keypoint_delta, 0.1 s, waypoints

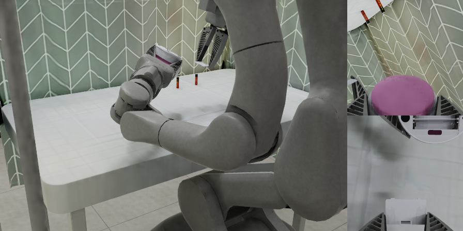R 105 272 1188, -29 96 -5, -63 -15 76, 46. L -21 243 1117, 23 -13 96, -87 -46 15, 80. Camera 427, 0 36 93, 100 -1 0

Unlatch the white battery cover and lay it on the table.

R509509502477495536533509467 L500500500534519495464482507
